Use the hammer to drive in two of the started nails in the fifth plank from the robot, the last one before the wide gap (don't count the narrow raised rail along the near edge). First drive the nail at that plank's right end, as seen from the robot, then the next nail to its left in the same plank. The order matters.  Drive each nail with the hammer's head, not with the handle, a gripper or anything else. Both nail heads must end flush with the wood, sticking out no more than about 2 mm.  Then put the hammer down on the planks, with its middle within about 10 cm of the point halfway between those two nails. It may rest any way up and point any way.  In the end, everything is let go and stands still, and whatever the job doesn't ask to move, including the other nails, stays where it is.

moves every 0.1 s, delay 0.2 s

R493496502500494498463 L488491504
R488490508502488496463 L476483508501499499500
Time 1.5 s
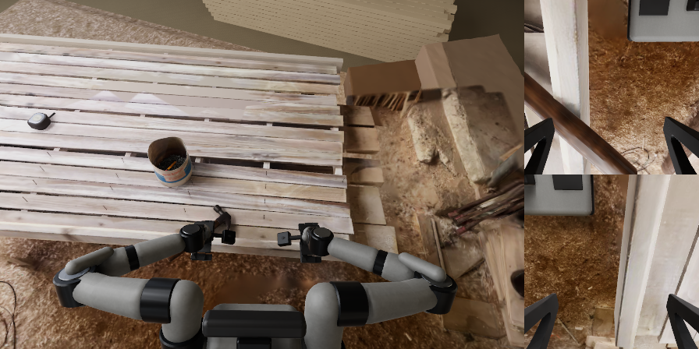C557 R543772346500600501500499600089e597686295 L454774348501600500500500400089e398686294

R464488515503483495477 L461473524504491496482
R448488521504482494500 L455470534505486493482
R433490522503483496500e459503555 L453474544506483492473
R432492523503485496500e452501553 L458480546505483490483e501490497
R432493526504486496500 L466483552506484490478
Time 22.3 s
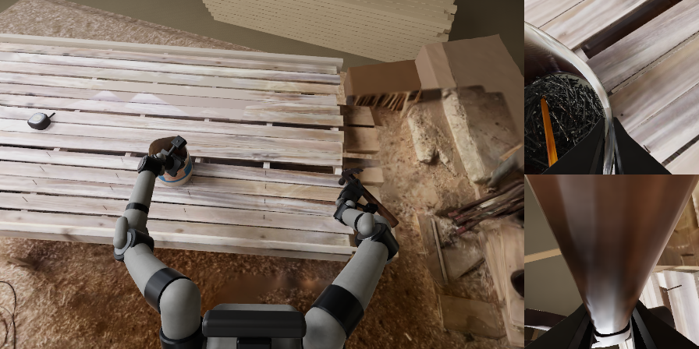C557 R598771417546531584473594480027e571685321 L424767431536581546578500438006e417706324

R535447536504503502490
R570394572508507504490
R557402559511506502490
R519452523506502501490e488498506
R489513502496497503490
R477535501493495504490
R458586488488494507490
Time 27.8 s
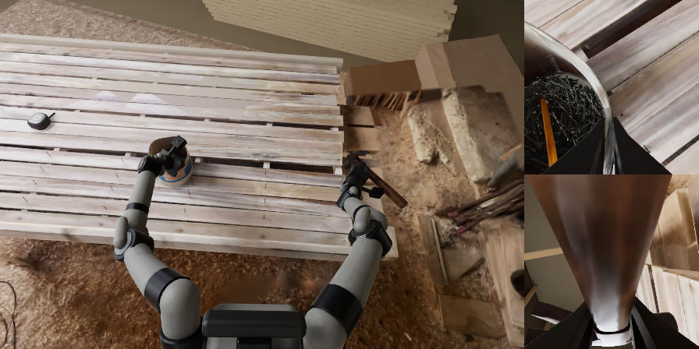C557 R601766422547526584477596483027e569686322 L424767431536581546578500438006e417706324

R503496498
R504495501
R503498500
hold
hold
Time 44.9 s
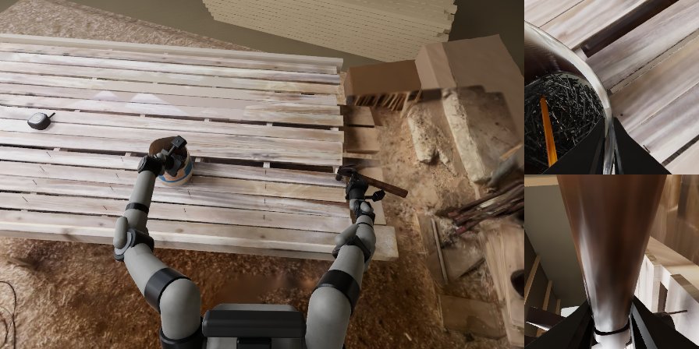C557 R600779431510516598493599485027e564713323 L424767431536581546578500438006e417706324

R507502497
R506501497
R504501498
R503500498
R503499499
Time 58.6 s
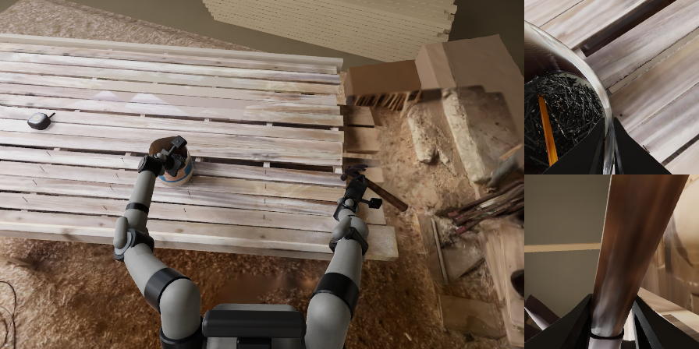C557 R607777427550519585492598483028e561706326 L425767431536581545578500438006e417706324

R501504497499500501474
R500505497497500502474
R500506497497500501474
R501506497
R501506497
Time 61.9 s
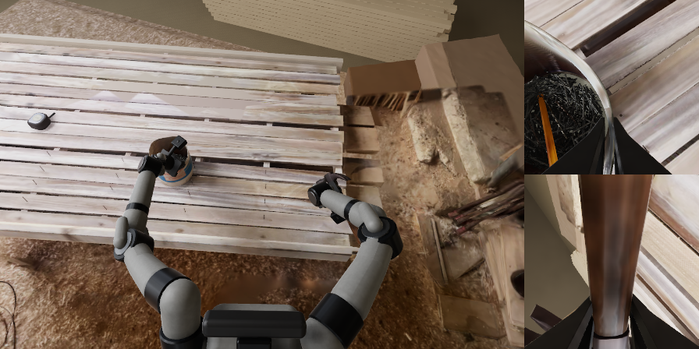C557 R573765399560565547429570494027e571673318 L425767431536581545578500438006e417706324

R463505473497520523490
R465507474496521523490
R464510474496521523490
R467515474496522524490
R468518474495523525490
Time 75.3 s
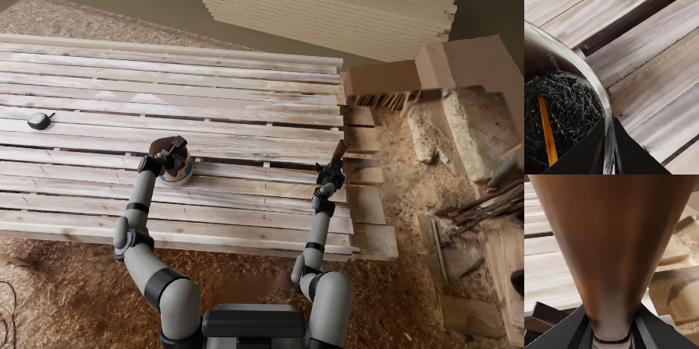C557 R577777441523526594597504475026e540753313 L425767431536581545578500438006e417706324

R517503493499504497490
R518503493499505497490
R518503493499505497490
R518503493499504497490
R518503493499504497490
R518503493499504497490
R518503493499504497490
R517503493499504497490
R518503493499505497490
R518503493499504497490
R527503489499505497490
R536503485499505497490
R535504486499505497490
R534504487498507496490
R520504493498507495490
R506504499498507496490
R508504499498507496490
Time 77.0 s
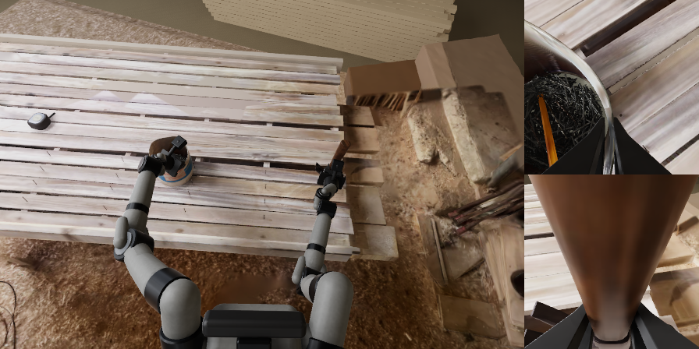C557 R577777440521525594597505477026e540753313 L425767431536581545578500438006e417706324

R509503497499505497490
R510502496499504498490
R510502496499503498490
R510502496499503498490
R509502496499503498490
R510502496499503498490
R510503496499503498490
R510502496499503498490
R510502496499504498490
R510502496499504498490
R510502496499503498490
R510502496499503498490
R489502504499503498490
R469501513499503498490
R471501512
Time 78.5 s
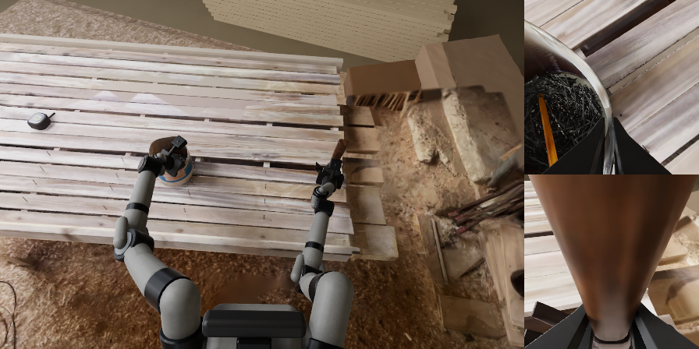C557 R577778441526526593596501472026e539752314 L425767431536581545578500438006e417706324

R478495509
R509492497502497500490
R536493485
R530496487
R517503492
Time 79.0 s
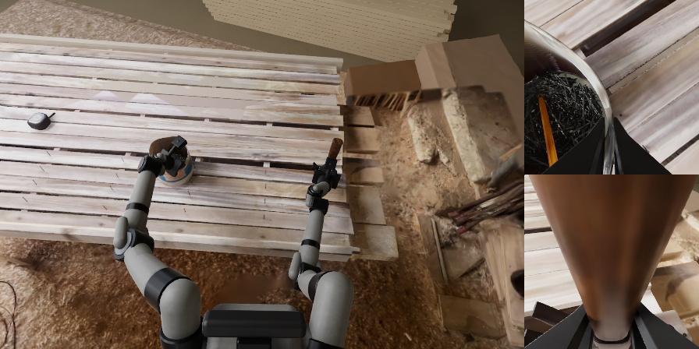C557 R577777441525526593596502473027e538751316 L425767431536581545578500438006e417706324

R504503499499505497490
R491503504499505497490
R492503503499504498490
R494501502
R494498503
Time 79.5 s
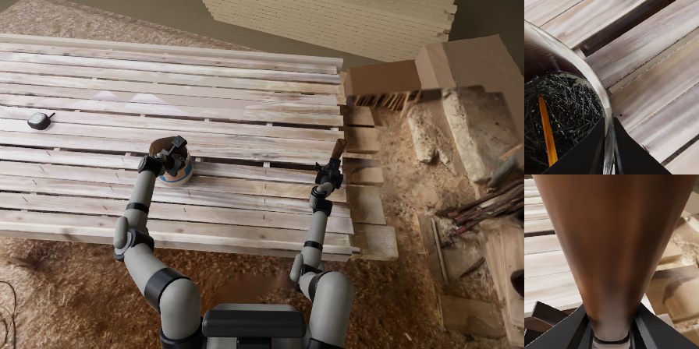C557 R577778441529527592595500470027e539752315 L425767431536581545578500438006e417706324

R494498503
R494498503
R495496503
R495496503
R496497502
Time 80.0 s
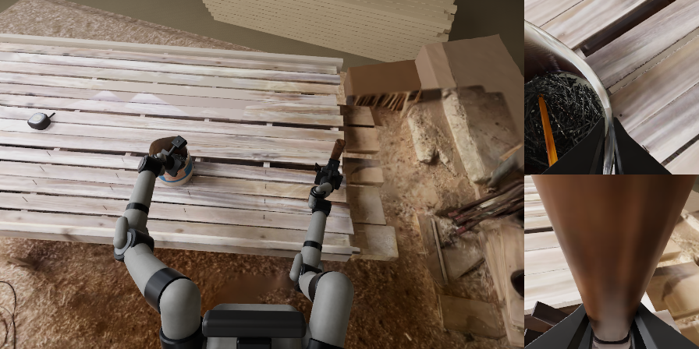C557 R577779441529527592595500470026e539751315 L425767431536581545578500438006e417706324

R498497502
R498497502
R498498501
R498498501
R498499501
hold
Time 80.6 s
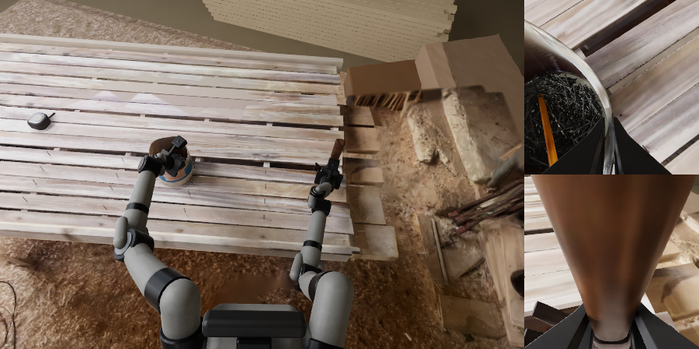C557 R577778441529526592595499470026e539751315 L425767431536581545578500438006e417706324

R498499500
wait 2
R500503499
R500504499
R480504508
R460504517499500501490
R465498516
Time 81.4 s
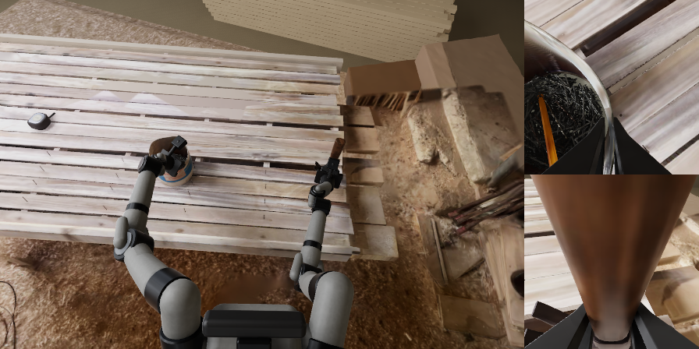C557 R576778442530526592595499469026e538751316 L425767431536581545578500438006e417706324

R481494509
R540498484
R586502464
R575506469499503499490
R533511484498502499490
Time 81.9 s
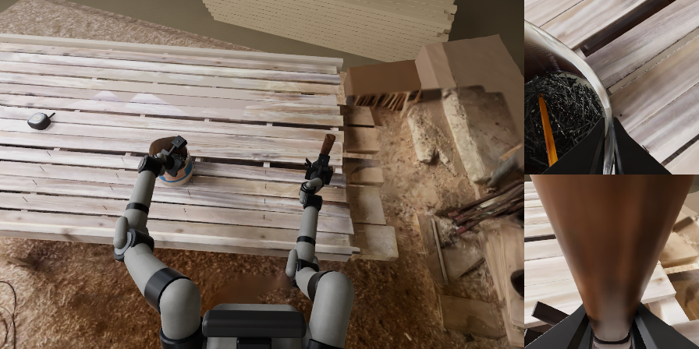C557 R577775442526525593596502473026e537749317 L425767431536581545578500438006e417706324

R504514496496506497474
R482514505496506497474
R485512504497505498474
R494504502
R502494502
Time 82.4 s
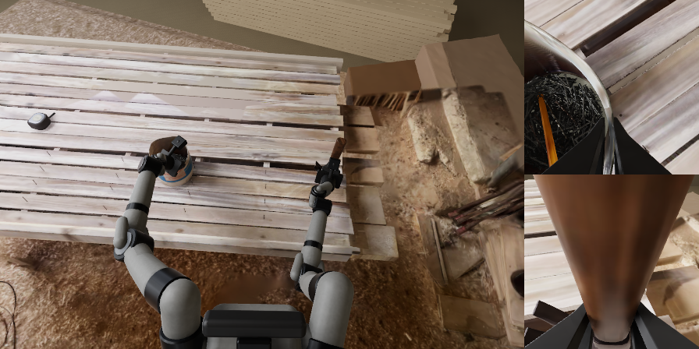C557 R575780441528528592596500470026e539751315 L425767431537581545578500438006e417706324

R502495501
R502497500
R502497500
R502498501
R501498501
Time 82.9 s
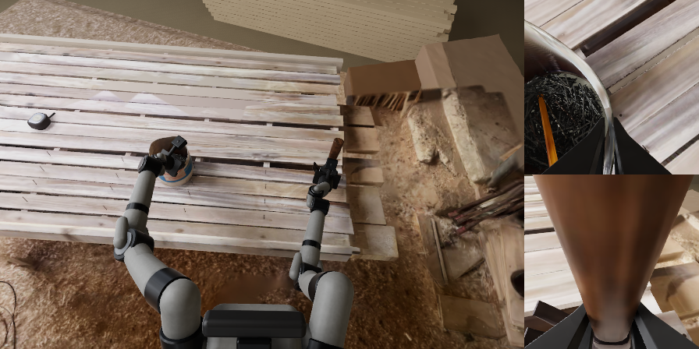C557 R575779442529527592595500470026e539751316 L425767431537581545578500438006e417706324

hold
R501501499
R501502499
R501502499
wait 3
R471501505500496500490
R443501510501492499490
R449500510502492500490
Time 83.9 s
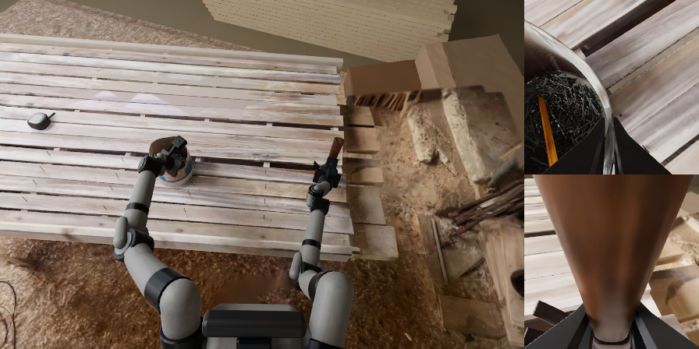C557 R574778442529526592595499470026e538751316 L425767431537581545578500438006e417706324

R475499505502496502490
R565499483
R633501464
R599502472499503497490
R523508489496505496473
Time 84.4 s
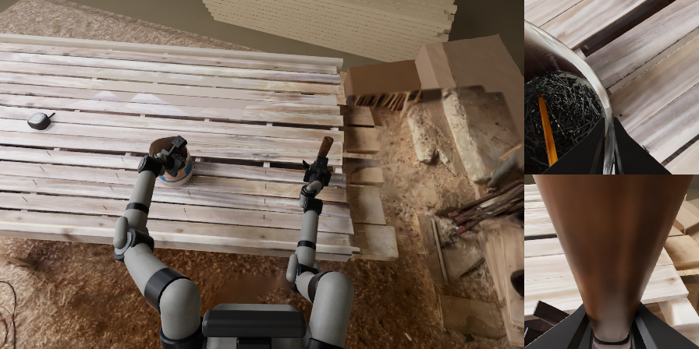C557 R579775441516521596598505482028e537752314 L425767431537581545578499438006e418706324

R481514499495506497472
R452513508497503500472 L496500500
R463508507499501501475 L496500500
R478500506500498502475e498499502 L497500500
R497499501500499501475e505500500 L497500500
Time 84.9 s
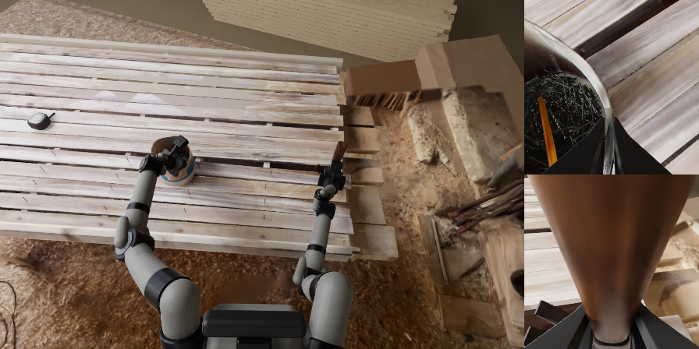C557 R573778441523524594597500476027e541753313 L427766431538581545578499437006e418706324

R506501499 L497500500
R502500500 L497501500
L497500500
L497500500
L498500500
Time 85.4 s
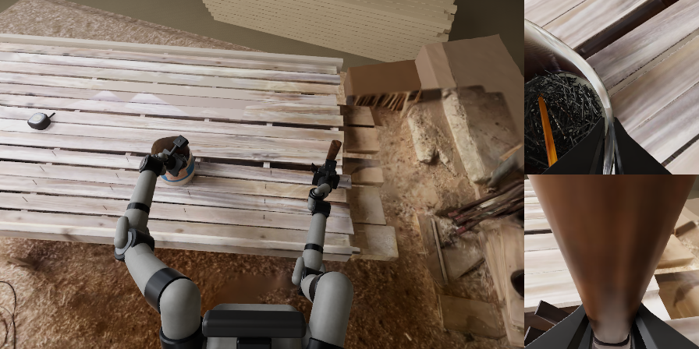C557 R573778441522524594597500477026e541753313 L426766431538581545578499437006e418706324

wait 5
R500488497
R501474494500501502490
R508463491505504513490
R514462489508507523490
R523474487509509529490
R527484487509509531490
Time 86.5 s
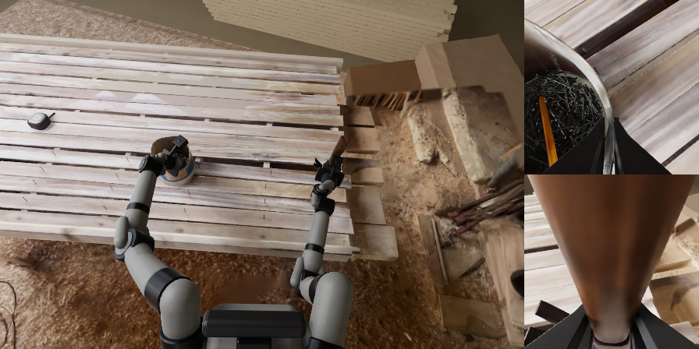C557 R577764438524523594594518472026e538754312 L426766431537581545578499437006e418706324

R528491488508508531490
R528488491510508531490
R530486494512508530490
R530490495511508529490
R529500495510507530490
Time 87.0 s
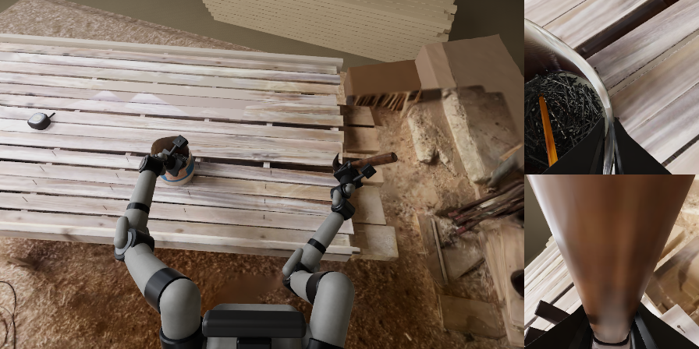C557 R596759431530523592563568462026e532748317 L426766431537581545578499437006e418706324

R530504496510507530490
R530506498510507529490
R529506500511507529490
R530510500511507528490
R531515500510507527490
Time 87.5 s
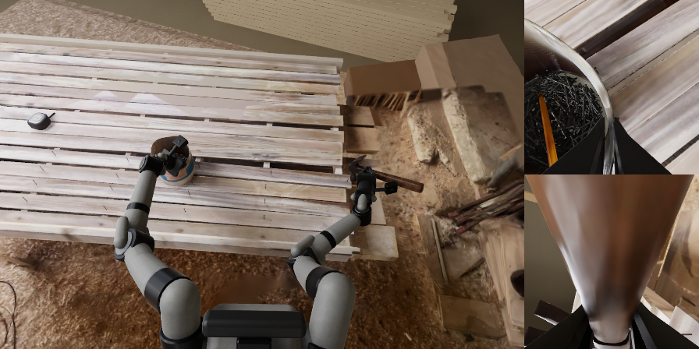C557 R613766426533526591510595470026e538738325 L426766431537581545578499437006e418706324

R527523501507505517490
R524526501504503508490
R515520502503501502490
R509513502
R505500504504499498490
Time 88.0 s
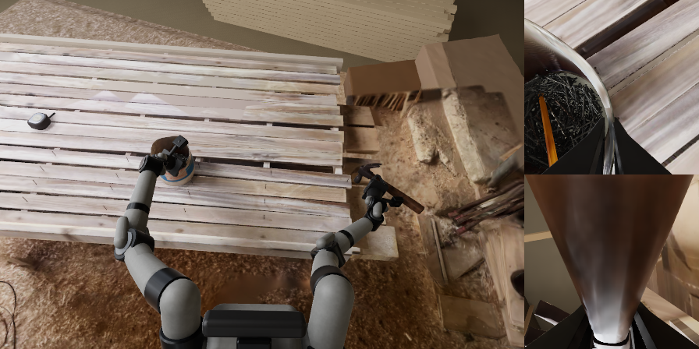C557 R623781426533529590479595477027e553731326 L426766431537581545578499437006e418706324

R503495502503499498490
R503492502503500499490
R502493502
R501495502
R501495502
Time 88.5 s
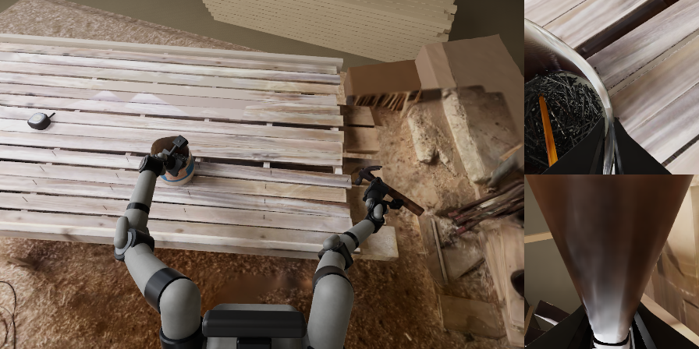C557 R624782426534528590480595478027e557730326 L426766431537581545578499437006e418706324

R500496501
R500497501
R500498501
hold
hold
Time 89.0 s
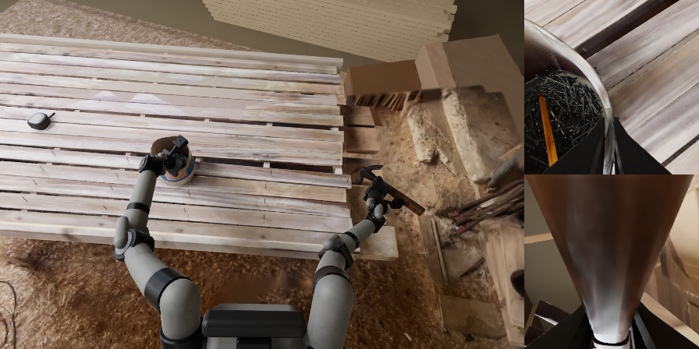C557 R625780426534526590480596480027e558730325 L426766431537581545578499437006e418706324

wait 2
R499508500
R499516499500499499490
R498519498
R500516496
R495509495
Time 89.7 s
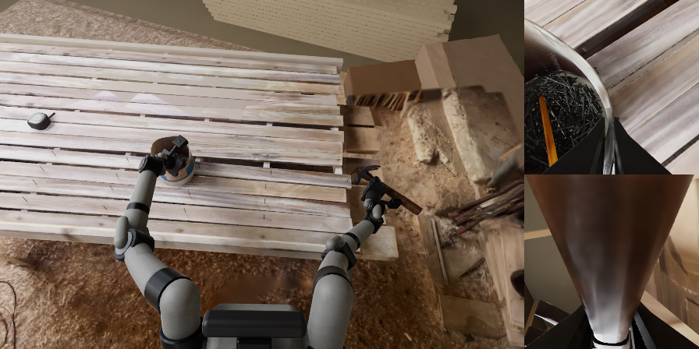C557 R622785427532525592481596480027e558730325 L426766431537581545578499437006e418706324

R487504495
R481504496
R472509499498499502490
R479511498498499502490
R490511497497500502490
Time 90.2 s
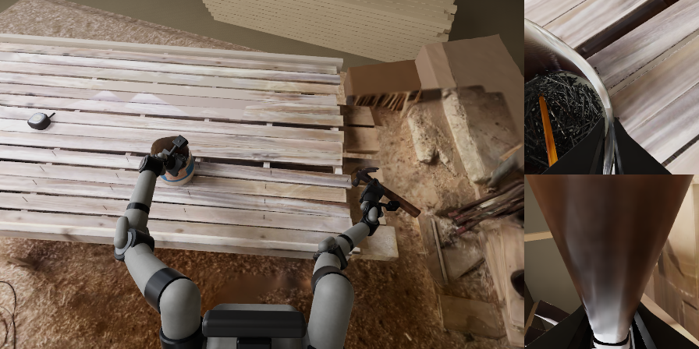C557 R619784426535522591484597482027e553734325 L426766431537581545578499437006e418706324

R495513496497500502490
R498512495497500502490
R498512495497500502490
R497512495497500502490
R498510496
R499510496
R500509496
R500506497
R500504498
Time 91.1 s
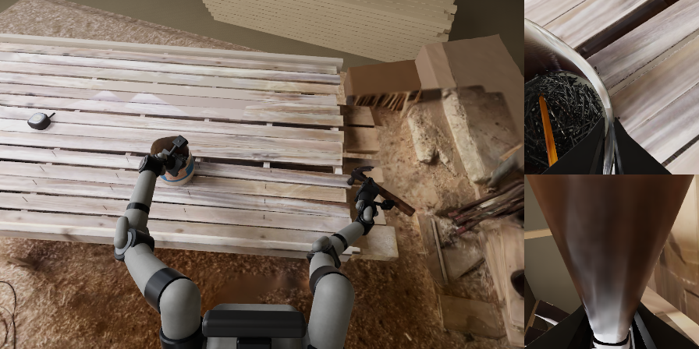C557 R617783427534522591483597483027e550734325 L426766431537581545578499437006e418706324

R500503498
R500503498
R500503498
R500503498
R500504498
R500504498
R500503499
R500503499
R500502499
hold
R500502499
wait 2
R509495498503502502490
R518489496507504504490
R525490498505503503490
R530489502503502499490
R524494504503502497490
R512498506505501497490
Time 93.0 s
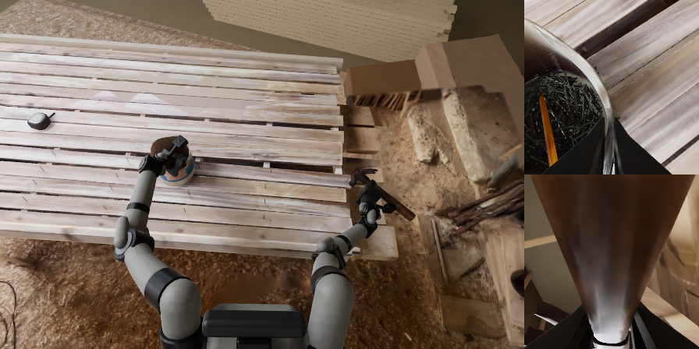C557 R623787424535524590476596484027e555733325 L426766431537581545578499437006e418706324

R505488511507500497490
R505476514507500497490
R512467513508502496490
R512468511508502496490
R507468514508501497490
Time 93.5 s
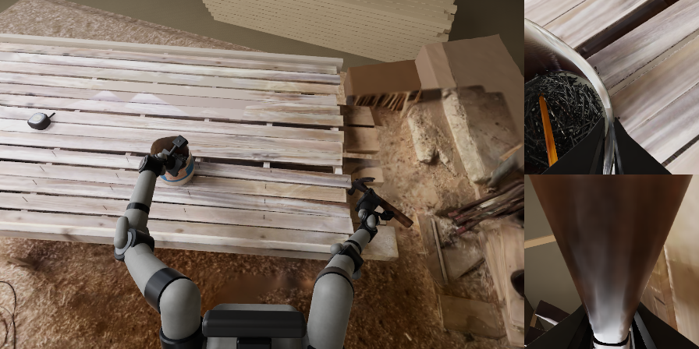C557 R622798421534528590474595480027e564731323 L426766431537581545578499437006e418706324

R504467517508500497490
R504467517508500497490
R503468516508500497490
R504468516508500498490
R503474513506500498490
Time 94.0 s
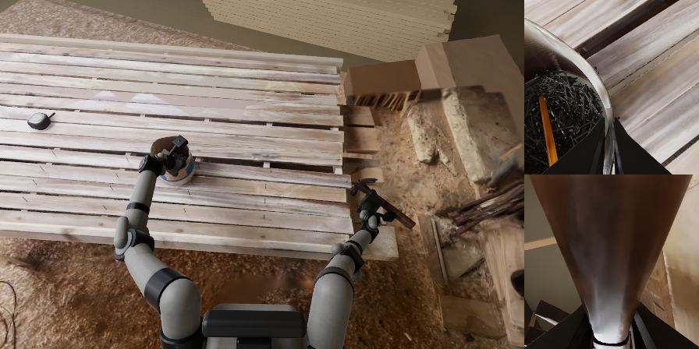C557 R623797421536527590476595481027e565730323 L426766431537581545578499437006e418706324

R502485507503500498490
R503495501
hold
hold
hold
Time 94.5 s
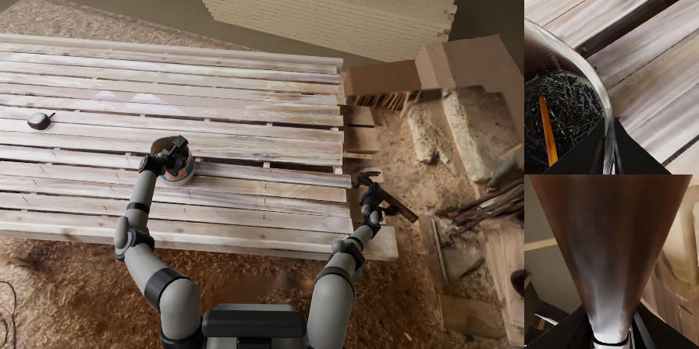C557 R624790425536521591477596486027e564728324 L426766431537581545578499437006e418706324

hold
R494500500
R488500499
R480498503
R475494508502498501490
R475495509502497501490
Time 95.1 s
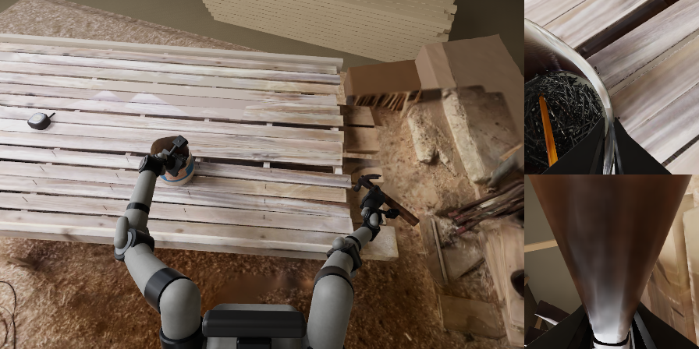C557 R624791422539522590478597485027e561728325 L426766431537581545578499437006e418706324

R479498505
R482500505
R483503506500498503490
R484504506499497503490
R484504506499497503490
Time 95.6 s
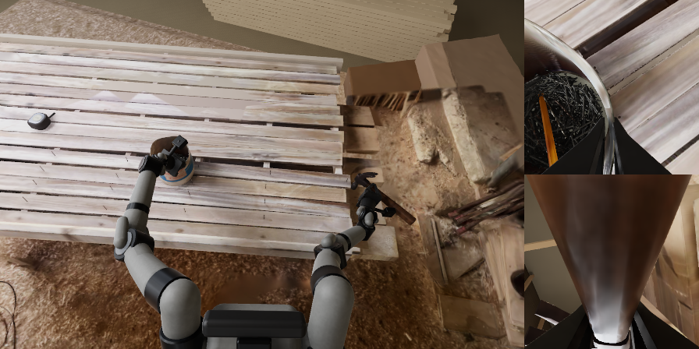C557 R621788422539519590480597488027e553730326 L425767431537581545578499437006e418706324

R484504507499497503490
R484504507500497503490
R487502506500497502490
R488502505500498502490
R488502505
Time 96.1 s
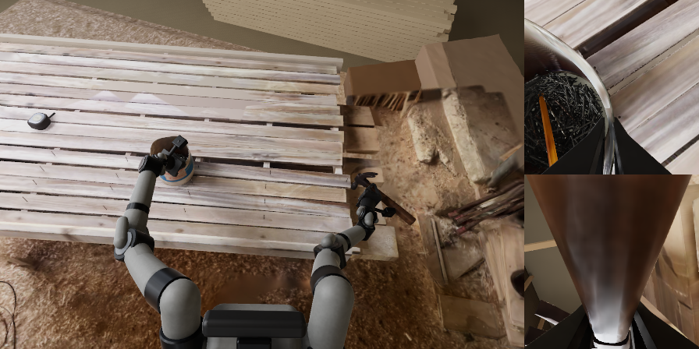C557 R621788422539520590480597487027e553730326 L425767431537581545578499437006e418706324

R490501505
R494501503
R496502502
R497501501
R497501501
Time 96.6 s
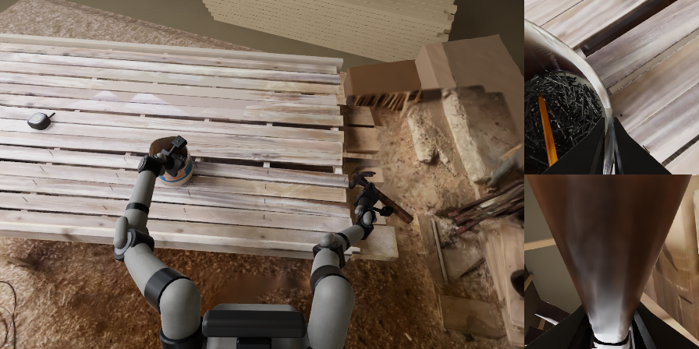C557 R619788423538520590479597488027e552729327 L425767431536581545578500438006e418706324

R496501502
R497501501
R497501501
R497501502
R497501501
R497501501
R497501501
R495501502
R493501502
R492501502
R491502502
R491502502
R491502502
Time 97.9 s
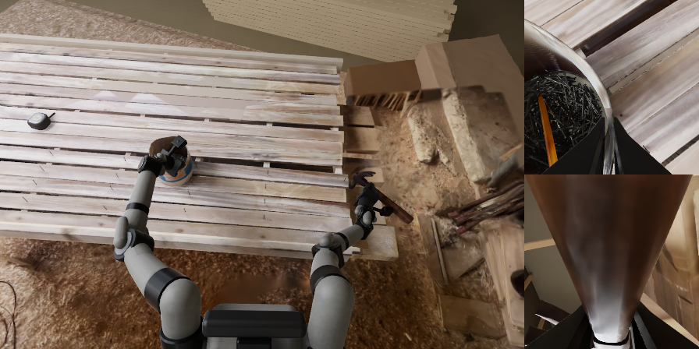C557 R619788423539520590479597487027e551730327 L425767431536581545578500438006e418706324

R492503502
R492503503
R492503503
R492503503
R492502503
R492503503
R492503503
R492502503
R492502503
R492503503
R492503503
R492502503
R492503503
R502498502501499499490
R512494501502500497490
R507477503503500492490
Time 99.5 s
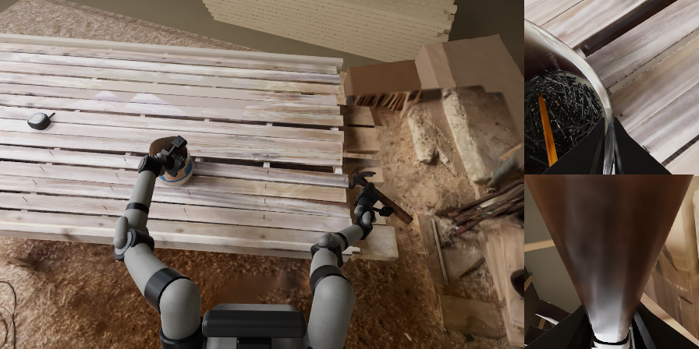C557 R619788423539520590479597487027e550729327 L425767431536581545578500438006e418706324

R503461505503501487490
R495468516504502491490
R494482525503502497490
R500494515501503497490
R503498504501504496490
